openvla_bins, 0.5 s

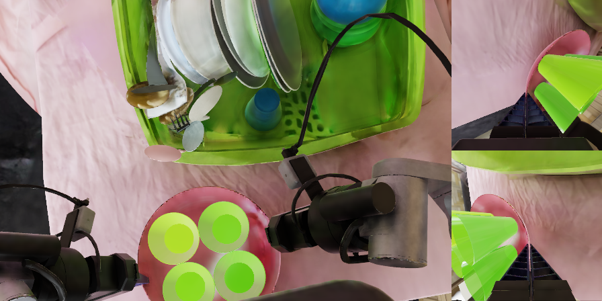R 77 133 893, -48 16 86, 84 -20 50, 5. L -132 207 880, 52 14 84, 82 -37 -45, 4. Camera 974, 0 -18 -98

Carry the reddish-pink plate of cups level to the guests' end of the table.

71 135 127 128 128 128 0 71 135 126 128 128 128 0
